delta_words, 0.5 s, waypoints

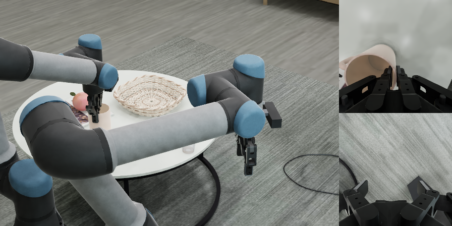R 200 865 1230, 3 100 0, 10 0 -99, 85. L -261 1009 1717, 0 100 0, -19 0 -98, 7. Camera 1120, 0 50 87, 100 0 0

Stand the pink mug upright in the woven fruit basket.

R right 0 L right 67 up 65 away 99 tipaway 0 close 7
